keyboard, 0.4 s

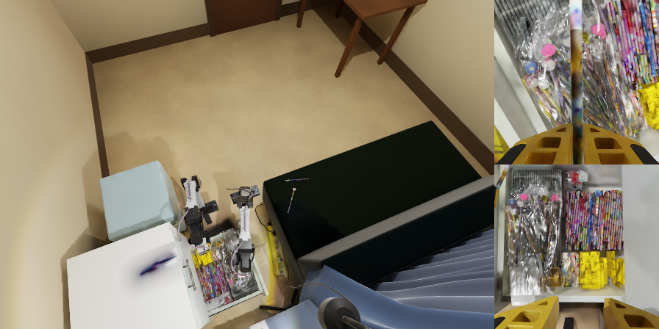R -242 1451 242, 13 89 -44, -94 -2 -34, 30. L -37 1613 165, -17 96 -24, -98 -17 0, 5. Camera 1914, 0 89 46, 100 0 0

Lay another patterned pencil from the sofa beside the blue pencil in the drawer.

R> a20 r17 w39 k4 l2 L> a42 f17 s11 q3 x5
